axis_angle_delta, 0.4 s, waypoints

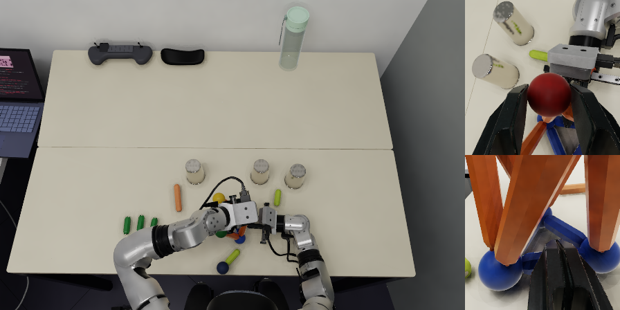R 286 -19 33, 13 98 -16, 99 -13 2, 0. L 285 -44 151, 33 -67 -67, -94 -14 -32, 33. Camera 39 2 1020, 42 -1 -91, -4 -100 -1

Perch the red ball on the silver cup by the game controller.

right position: -1.2 -4.4 3.2; rotation: -0.82 0.49 -0.29 4.0
left position: 9.0 8.6 0.9; rotation: -0.67 0.27 0.69 20.5; gripper: 0.0
